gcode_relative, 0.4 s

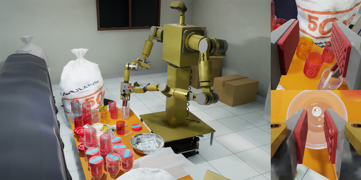R 403 -212 135, 13 13 -98, 54 -84 -4, 16. L 431 -28 354, 46 -85 -25, -83 -51 21, 32. Camera 989 1675 997, -32 -88 -34, -94 34 0

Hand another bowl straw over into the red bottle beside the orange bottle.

T1 G91 G1 X0.2 Y0.0 Z2.6 A0.0 B0.0 C0.0 S39.5
T2 G91 G1 X0.3 Y0.1 Z0.4 A20.2 B-28.4 C-14.4 S32.7
